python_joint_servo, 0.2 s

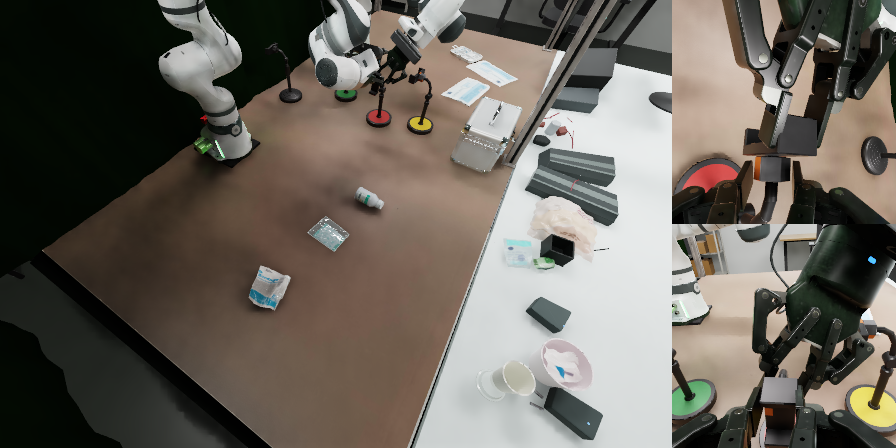R joints -11 1 41 -142 99 129 -140, 404 -116 233, 4 91 -42, 100 -4 1, 31. L joints -1 80 -86 -73 44 102 15, 403 -78 203, -50 -37 -79, -85 1 53, 36. Camera 816 -1084 765, -29 49 -82, 85 52 1
right.servo_j([-0.190, 0.023, 0.708, -2.470, 1.721, 2.257, -2.436])
right.gripper.move(0.031)
left.servo_j([-0.024, 1.399, -1.504, -1.276, 0.763, 1.782, 0.262])
left.gripper.move(0.036)

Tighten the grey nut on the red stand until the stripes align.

right.servo_j([-0.192, 0.040, 0.706, -2.462, 1.710, 2.252, -2.427])
right.gripper.move(0.000)
left.servo_j([-0.024, 1.401, -1.505, -1.276, 0.763, 1.782, 0.262])
left.gripper.move(0.000)
